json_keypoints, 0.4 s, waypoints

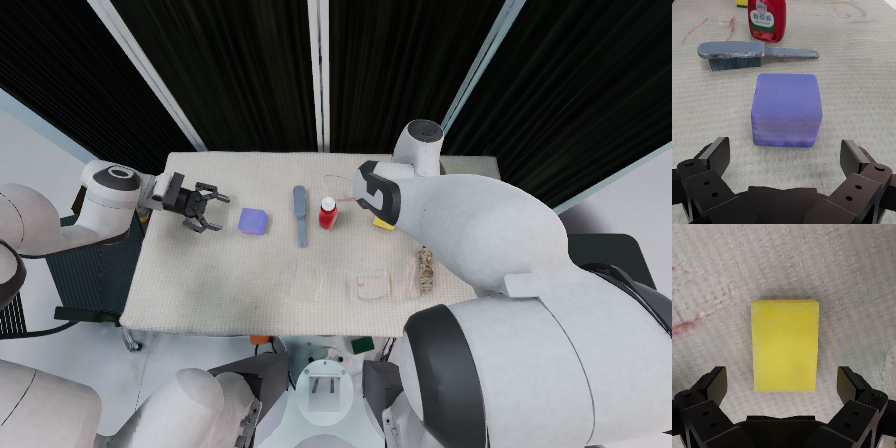R 562 -163 94, -1 0 -100, -29 -96 0, 85. L 501 344 67, -5 -84 -54, -100 5 1, 85. Camera 189 -12 856, 36 1 -93, 7 -100 1
{"right": {"points": [563.4, -163.6, 213.8, 577.4, -113.2, 93.8, 547.3, -213.6, 93.9]}, "left": {"points": [506.8, 444.5, 131.7, 449.0, 346.1, 67.4, 553.8, 341.0, 66.6]}}

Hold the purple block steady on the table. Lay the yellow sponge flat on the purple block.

{"right": {"points": [562.1, -166.5, 211.5, 576.0, -116.8, 91.2, 548.6, -218.1, 91.9]}, "left": {"points": [505.6, 449.1, 127.0, 448.4, 350.8, 62.0, 553.3, 346.3, 61.4]}}
